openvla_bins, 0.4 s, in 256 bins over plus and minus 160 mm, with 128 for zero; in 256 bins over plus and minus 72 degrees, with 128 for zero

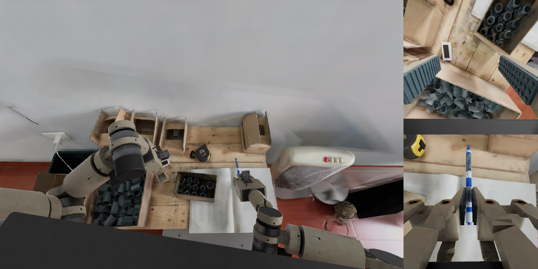R 154 171 769, -3 -7 100, 99 -10 2, 7. L -144 126 709, 11 43 90, 42 79 -43, 75. Base. Head 8 62. Camera 831, -3 -47 -88

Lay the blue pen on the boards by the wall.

116 93 156 128 115 103 0 128 128 128 128 128 128 254 128 128 128 128 128
